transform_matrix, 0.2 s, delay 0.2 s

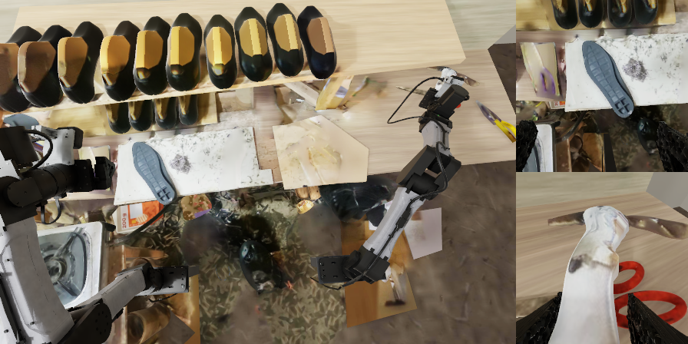R 600 -740 29, 73 -54 -43, -53 -83 14, 48. L 273 353 316, 49 0 -87, -1 -100 -1, 94. Camera 67 -20 878, 30 -2 -96, -6 -100 0
right matrix: 0.429 -0.533 0.729 0.600 -0.126 -0.835 -0.536 -0.740 0.894 0.138 -0.425 0.029; gripper: 0.048
left matrix: 0.871 -0.011 0.491 0.273 -0.012 -1.000 0.000 0.353 0.491 -0.006 -0.871 0.316; gripper: 0.094

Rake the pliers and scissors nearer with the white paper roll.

right matrix: 0.350 -0.593 0.725 0.602 -0.385 -0.797 -0.466 -0.711 0.854 -0.116 -0.507 0.012; gripper: 0.005
